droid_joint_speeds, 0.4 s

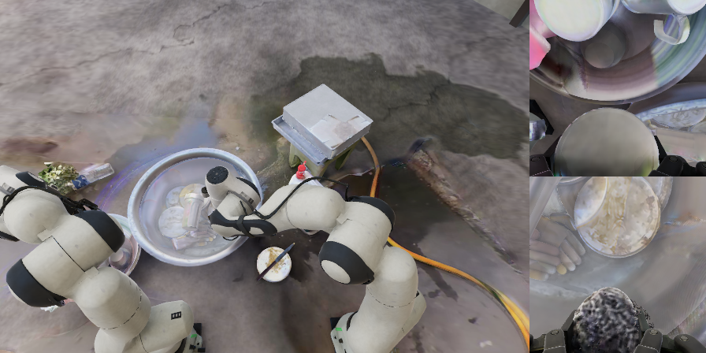R joints 35 20 15 -112 -9 131 30, 409 135 168, 4 -1 -100, 43 -90 3, 56. L joints 16 11 32 -112 -20 90 -31, 359 601 250, -13 -53 -84, 99 -10 -9, 77. Camera -110 9 1282, 55 -2 -84, -4 -100 0

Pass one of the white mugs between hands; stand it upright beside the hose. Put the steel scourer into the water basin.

[0.04, 0.28, -0.04, 0.03, -0.09, 0.22, 0.06, 0.79, -0.06, -0.14, -0.07, -0.13, -0.09, -0.09, -0.11, 0.58]
